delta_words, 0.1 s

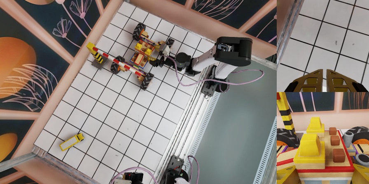R 79 799 377, -86 12 50, 50 0 86, 63. L -61 741 -259, -55 83 9, 18 1 98, 0. Camera 924, 0 98 18, 100 0 0

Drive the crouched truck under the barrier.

R left 17 down 3 near 29 cw 3 close 13 L right 0
